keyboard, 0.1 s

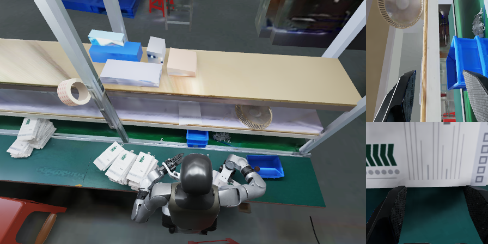R 272 1112 358, -6 99 -11, -85 1 53, 57. L 12 927 389, 79 0 61, 0 100 -1, 47. Camera 1125, 1 83 55, 100 -2 0

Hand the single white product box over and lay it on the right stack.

R> a6 s10 L> x1
